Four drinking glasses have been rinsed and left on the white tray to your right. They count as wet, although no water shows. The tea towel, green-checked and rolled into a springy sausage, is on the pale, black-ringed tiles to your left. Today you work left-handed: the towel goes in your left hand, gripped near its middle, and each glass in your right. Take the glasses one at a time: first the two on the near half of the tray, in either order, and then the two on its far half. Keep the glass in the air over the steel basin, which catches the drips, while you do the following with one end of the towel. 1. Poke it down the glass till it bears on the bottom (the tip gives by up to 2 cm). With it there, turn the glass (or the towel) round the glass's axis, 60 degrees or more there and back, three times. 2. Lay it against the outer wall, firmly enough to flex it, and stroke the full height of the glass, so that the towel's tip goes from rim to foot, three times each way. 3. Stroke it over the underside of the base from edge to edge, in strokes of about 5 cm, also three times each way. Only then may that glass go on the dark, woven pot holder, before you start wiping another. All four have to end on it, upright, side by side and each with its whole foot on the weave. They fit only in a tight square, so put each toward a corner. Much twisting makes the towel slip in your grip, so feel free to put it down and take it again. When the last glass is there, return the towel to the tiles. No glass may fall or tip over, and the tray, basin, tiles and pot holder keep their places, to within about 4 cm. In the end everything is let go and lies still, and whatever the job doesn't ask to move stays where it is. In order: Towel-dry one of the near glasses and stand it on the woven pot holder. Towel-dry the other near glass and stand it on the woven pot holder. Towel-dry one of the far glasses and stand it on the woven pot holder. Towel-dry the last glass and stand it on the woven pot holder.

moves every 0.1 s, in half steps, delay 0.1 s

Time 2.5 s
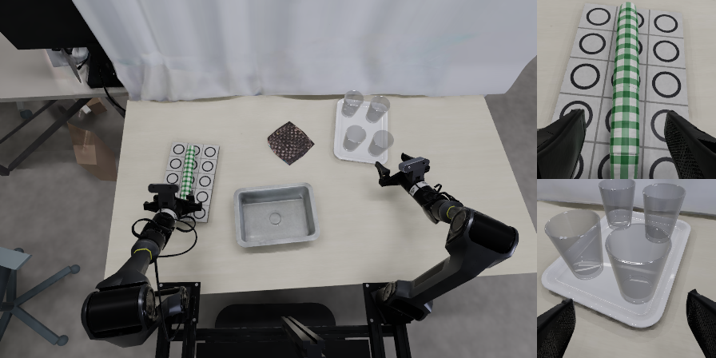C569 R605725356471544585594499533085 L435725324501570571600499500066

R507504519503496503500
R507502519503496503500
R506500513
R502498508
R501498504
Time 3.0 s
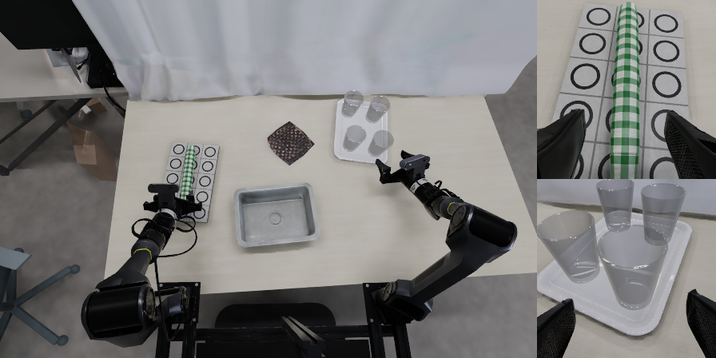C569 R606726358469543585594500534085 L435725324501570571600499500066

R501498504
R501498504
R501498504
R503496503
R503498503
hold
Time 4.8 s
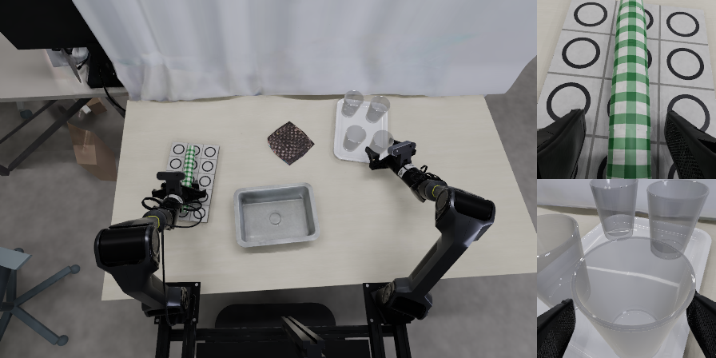C569 R601733374466541584593501537085 L435738339501571570600499500066

R498506509 L503506510
R499504504499502498460 L503502503501500502460
R501504502499502498460 L502500501501500502460
R501502502499502498460 L502500501501500502460
R501502502499502498460 L502500501500500500469
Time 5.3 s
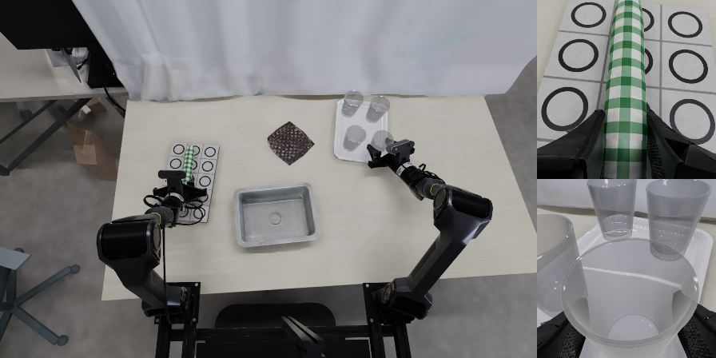C569 R600734376466541585593501537063 L435739340501571570600499500031

R501502502499502498460 L502500501500500500470
R502502501499502498460 L502500499500500500470
R503472489504500493490 L503452497499496502490
R502440477509500489490 L505406495497492505490
R478416458515490479490 L521378479494494502490
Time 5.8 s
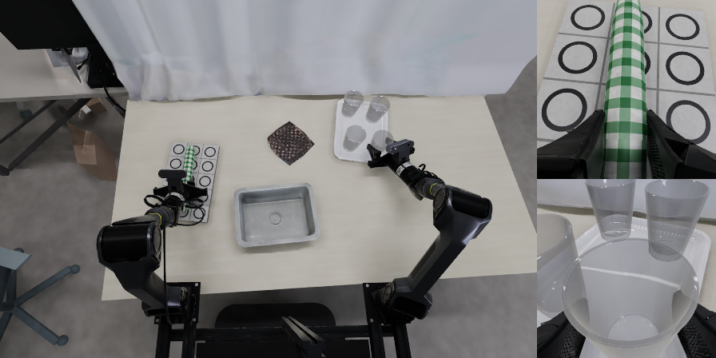C569 R600733375468542585593499536063 L436736340500571570600500500031

R452394449524482474490 L540378464491496498490
R434412452524478474490 L552410448486498494490
R423440457521476478490 L555438443483502492490
R420458460517476481490 L556454440483504490490
R444466472515484487490 L540470457488502493490
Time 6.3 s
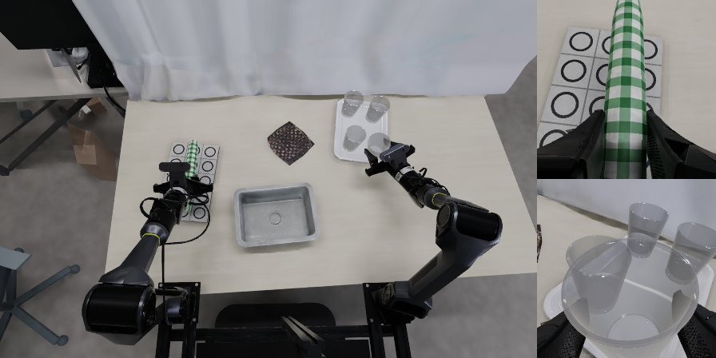C569 R591721366465541584587479546063 L445716333500575566600499501031

R445466476516484489490 L542472457488504493490
R439466474518482489490 L549470453487504491490
R429464470519480486490 L558464446487508489490
R442466477518484489490 L542472459489504491490
R443466477518484489490 L544472456488504489490
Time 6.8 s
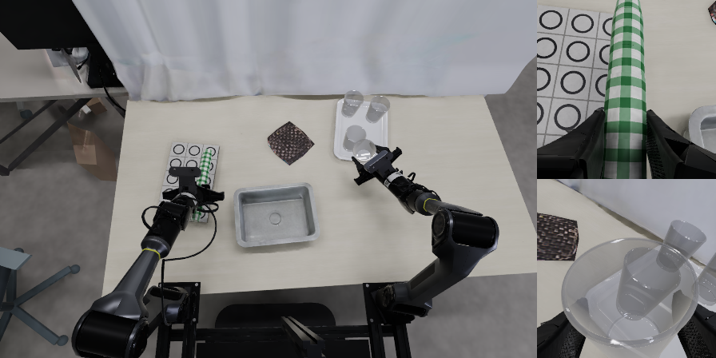C569 R579720360459540582577467555063 L455710324508581558600493496031

R439466474520484488490 L549470453488506487490
R429466468521480486490 L559466446485508485490
R443468477516484491490 L542472459488504489490
R443468477518484491490 L544472456488504489490
R439468474518484491490 L548470451488506487490
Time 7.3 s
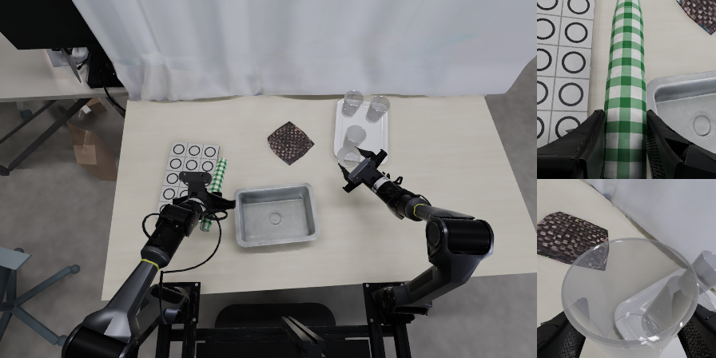C569 R568718354454539579565454561063 L466705316517585551599485492031

R431468468519482486490 L559466444485508485490
R445470474516486491490 L542472457488506489490
R447472475518486491490 L542472457488506489490
R444474472518486489490 L548470451486506487490
R437472468519482486490 L559464444485508485490
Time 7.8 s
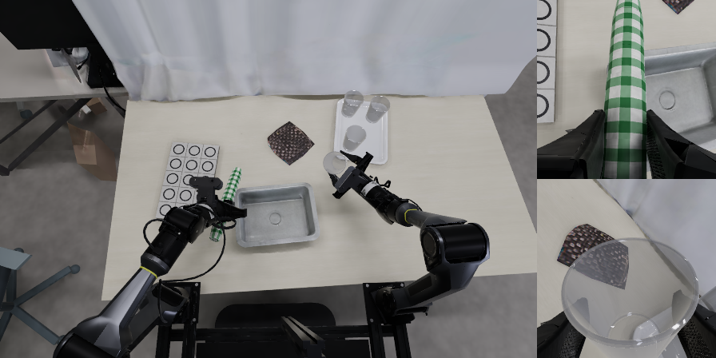C569 R556716349449538577553443563063 L476700307527587542596476488031

R452472476516486491490 L542472457488506489490
R452474476516486491490 L541472455487506489490
R445476474516486489490 L547470451486508487490
R435474469519484486490 L556466442483508484490
R451476474516486491490 L542472457487506489490
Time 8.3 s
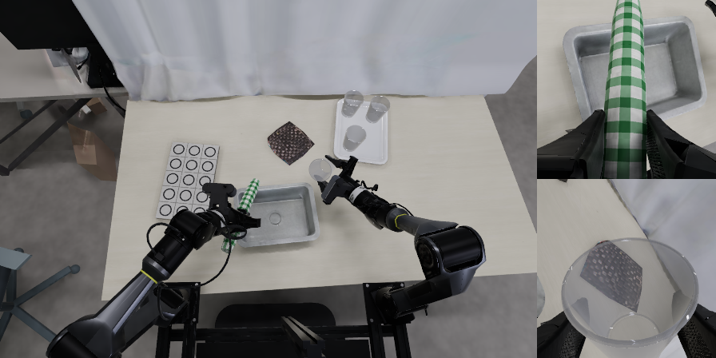C569 R544714344444537574538433563063 L487694298537587532593467484031

R452476476516486491490 L543472454487506489490
R447474474516486489490 L548470451485508490490
R435472469519484486490 L557468444482508487490
R450472477516488491490 L540478457485506492490
R447470475516486491490 L518490476491502496490
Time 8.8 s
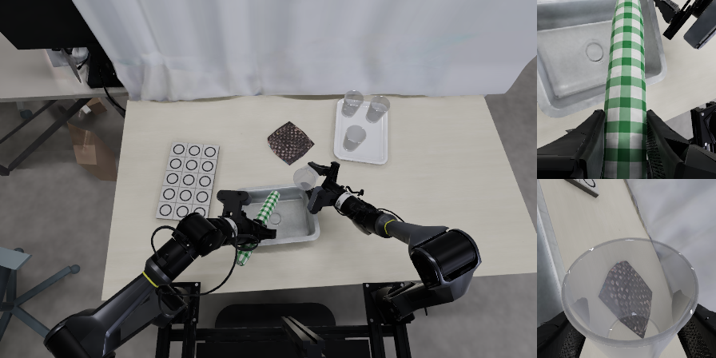C569 R533713337439539570522424561063 L499688289546586522588457482031

R442466473518484491490 L503498489
R438462472520482490490 L498502494
R453462482517488495490 L497502497
R464460483516490498490 L497502497
R470460482515492500490
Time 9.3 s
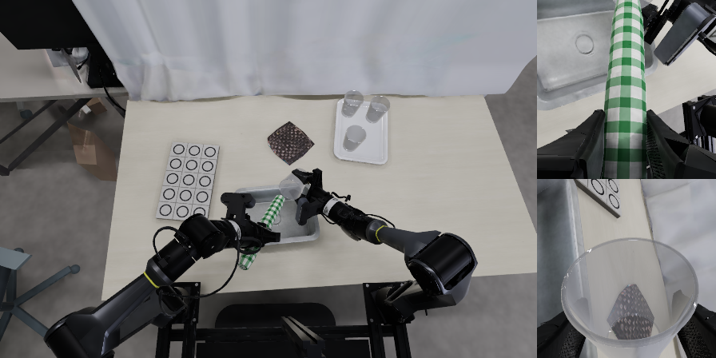C569 R523712331436540565506418557063 L500687287548586520588455482031

R470458482515492500490
R472460483515492500490
R478464488513494502490
R481464491511496503490
R483464492509496504490
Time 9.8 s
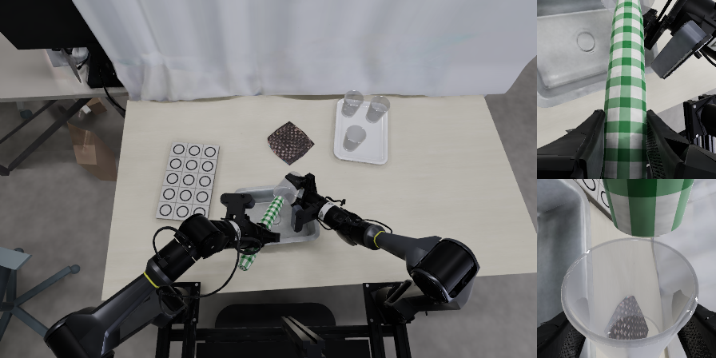C569 R518710327434540564499415552063 L500687286547586519588456483031

R483464492509496504490
R483464492509496504490
R484466494510496506490
R487466499509498508490
R491468505507500509490
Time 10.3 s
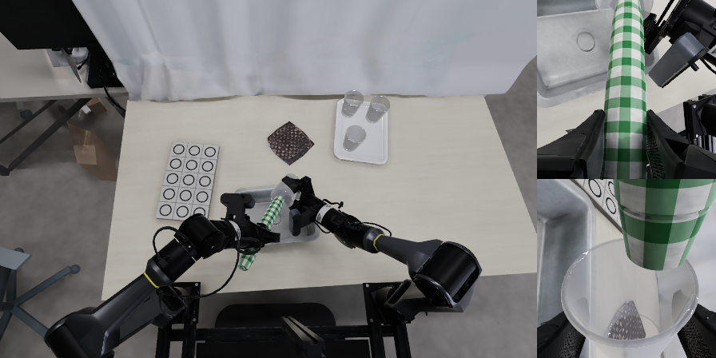C569 R516709324434541563495414550063 L500687286547586519588456483031

R493468506507500509490
R493468506507500509490
R493468506507500509490
R493472504507500509490
R494482502504500507490
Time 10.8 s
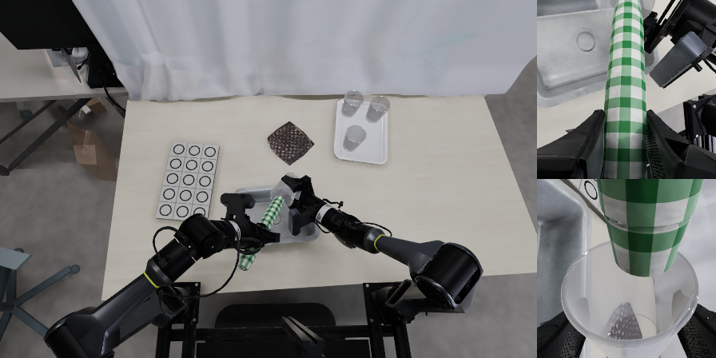C569 R516707324433539563496413549063 L500687286547586519588456483031

R496488501
R498494501
hold
hold
hold
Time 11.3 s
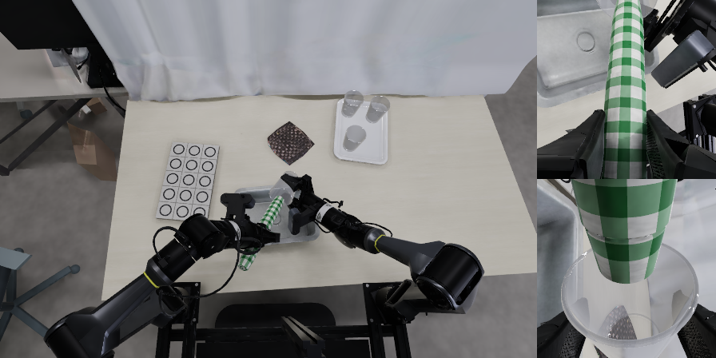C569 R515706325432536564498412548063 L500687286547586519588456483031

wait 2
R489488476 L501500502
R480476452 L501502502502498499490
R476472438
R480478435498500494490 L501502502
R484490438495502491490 L501504504504498499490
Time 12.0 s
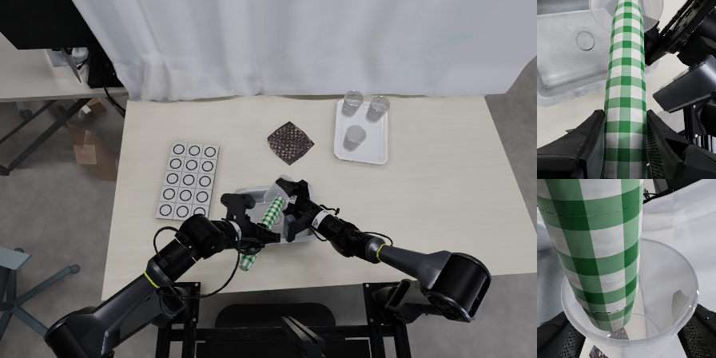C569 R510699318430532564502411546063 L500687286547586519588456483031

R486496444495502491490 L501504502
R492500457495500491490 L499504502
R492498465498500492490 L498504501502498499490
R492496471498498494490
R491496476
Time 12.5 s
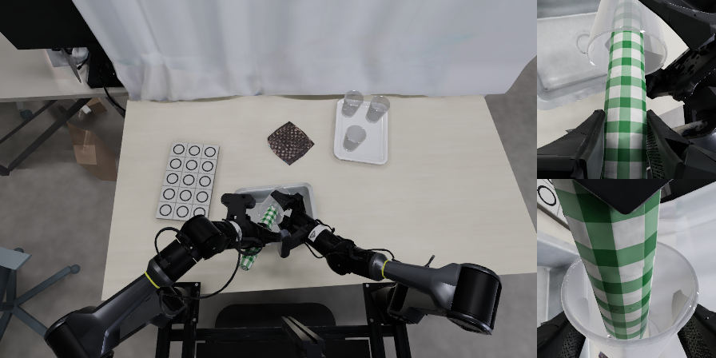C569 R507696308432535565500412548063 L500688287547586520588456483031

R490496478 L500500500502498499490
R491498484
R494500485
R495502489
R495502489504498499490 L501498502496492487490
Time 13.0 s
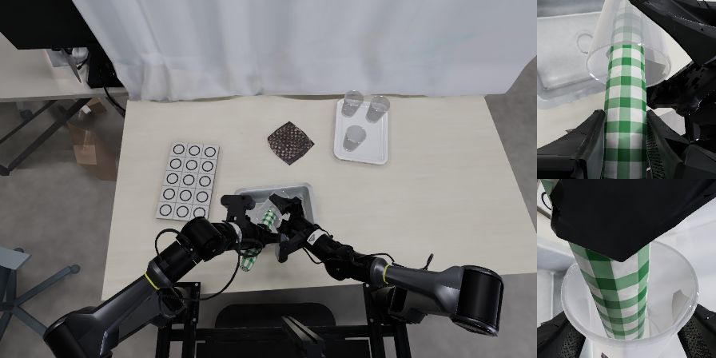C569 R507694306433536565500413548063 L500688287547586521588456484031

R493502491505500505490 L501498502490486472490
R496502495506502507490 L502496501483480461490
R498508494504502507490 L506496500479480456490
R498512492506500507490 L508496500479480454490
R495514491506500507490 L508496500481480454490
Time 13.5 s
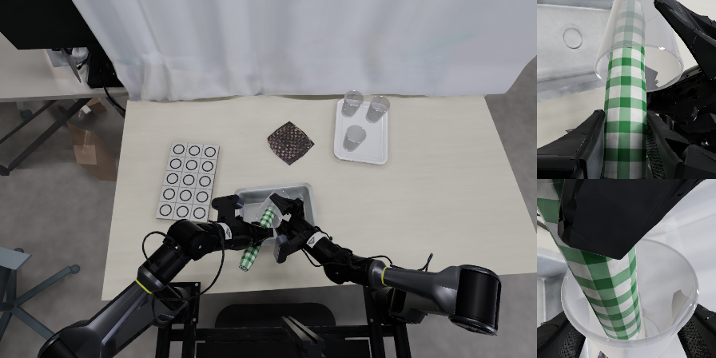C569 R506693306433530568508412546063 L500688287561577521579438498031

R496512493506500507490 L508494498481480454490
R496510493506502507490 L508494500481480454490
R496508493506502507490 L508492500481480454490
R496508493508502506490 L508490500480478452490
R496510493507502509490 L506490500480478452490
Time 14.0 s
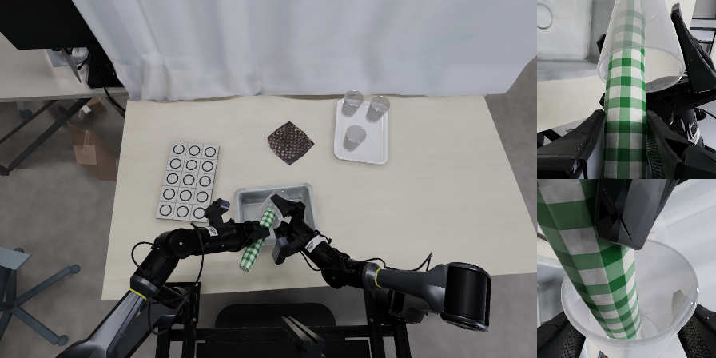C569 R506693306434522572516411542063 L501689286578558522555419518031

R498510492507502509490 L507490502480478452490
R498510492507502509490 L507488502481480454490
R496508493507502509490 L506486500480480452490
R496506493504498501490 L504488501492494479490
R496506493500494492490 L504490501506508507490
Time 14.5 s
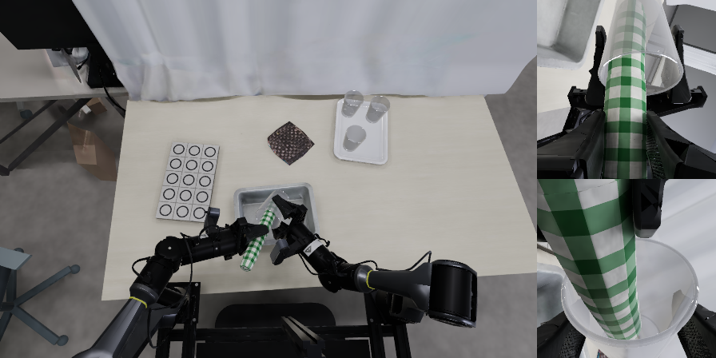C569 R506693306436514575525411538063 L501688287588537530526410535031

R496508493498490486490 L504492499515518529490
R496510493498488484490 L502494499517522539490
R496508493497488482490 L500498500518522541490
R493506491497488482490 L501500502518522543490
R491506492497488482490 L501500502518522543490
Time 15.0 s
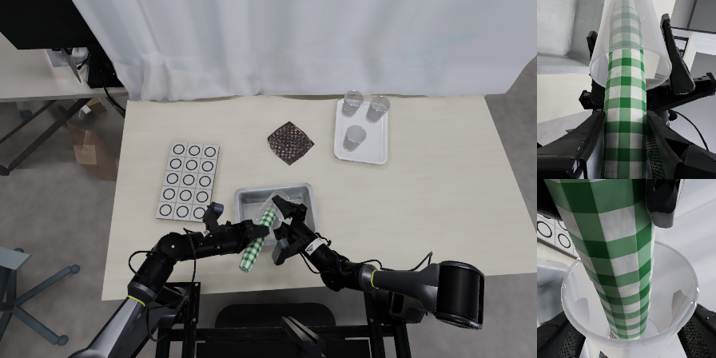C569 R507694305434520573519411541063 L501687286582551525547414521031

R492508494497488482490 L501502502516522543490
R495508495495490483490 L501502504516522543490
R495506495495490483490 L501504502516522543490
R495506495495490483490 L500504500516522543490
R496508495496490485490 L498506501515520546490
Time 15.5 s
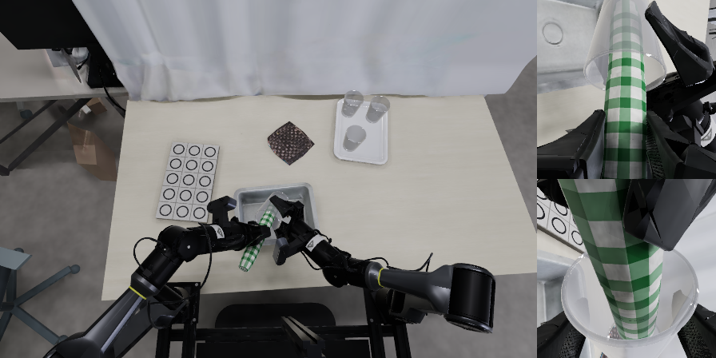C569 R506694305433528569509411545063 L501687286567570523572431501031

R496508495496490485490 L498506501515520546490
R496508495496490485490 L496506501515520546490
R496504495499494490490 L498506501503506518490
R496502495504496499490 L498504501491494490490
R497502497505500505490 L500504500481484470490
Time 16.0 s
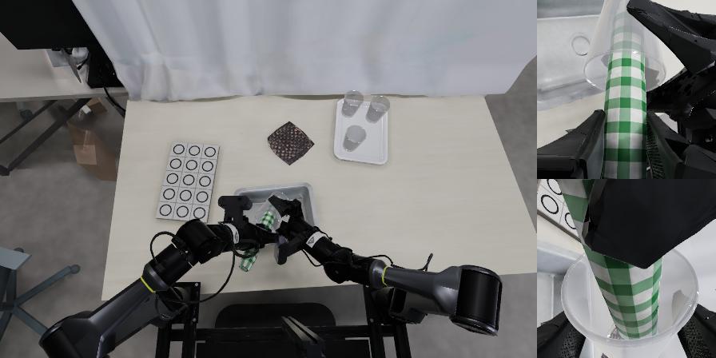C569 R506694305433534566502412548063 L500688287551583523586451487031

R497502497507502509490 L504502499478482460490
R496508495506502507490 L508498498479480456490
R496510493506500507490 L508496500481480454490
R496510493506500507490 L508494500481480454490
R495510491506500507490 L508492500480480452490
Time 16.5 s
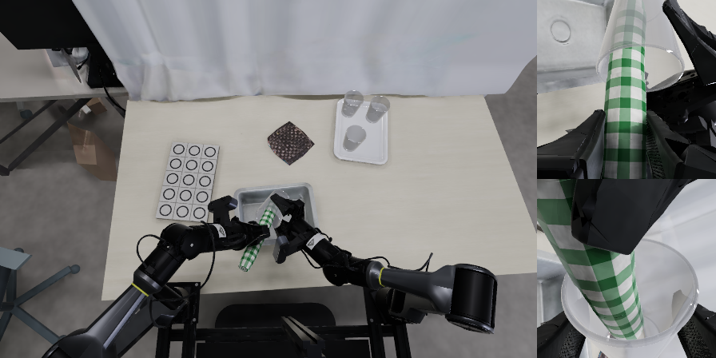C569 R506693306433526570512411545063 L500689287568570521571429506031

R495510491506500507490 L508492500480480452490
R495510491508502506490 L508492500480478452490
R496510493508502506490 L506490500481478454490
R496508493509502508490 L506488500481478454490
R498508492507502509490 L507488502481480454490
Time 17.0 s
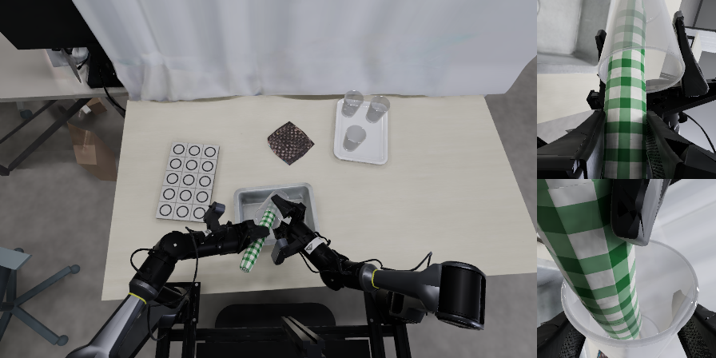C569 R506693306435519573520411540063 L501689286583549525543414526031

R498508492507502509490 L507486502480480452490
R496508493 L505486503486486465490
R496508493 L504488501494492479490
R496508493 L504488499497498490490
R496510493501496496490 L504492499498500494490
